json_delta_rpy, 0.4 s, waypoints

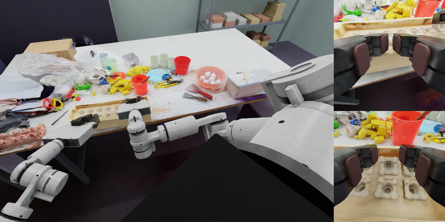R 723 -364 95, 77 -40 -49, -47 -88 -3, 54. L 750 -120 103, 63 -61 -47, -70 -72 1, 22. Base. Head -42 48. Camera 45 -42 785, 50 -45 -74, -67 -74 -1

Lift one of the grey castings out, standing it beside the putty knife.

{"right": {"position": {"x": 0.5, "y": 0.0, "z": -10.1}}}
